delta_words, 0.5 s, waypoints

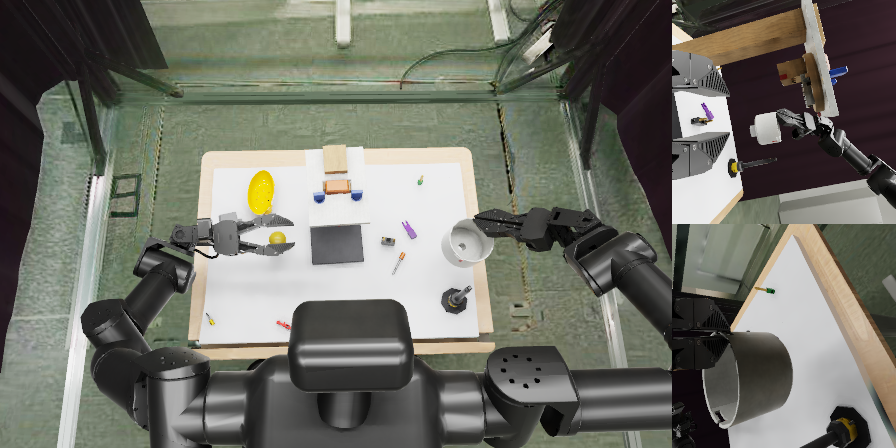R 352 1136 413, -68 64 37, -47 1 -88, 5. L -101 1140 380, 99 5 9, 8 22 -97, 41. Camera 1334, 1 94 34, 100 -1 0

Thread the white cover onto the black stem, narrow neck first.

R right 2 up 46 near 41 tipnear 1 cw 9 tipright 2 close 5 L right 0 tipaway 0 open 1
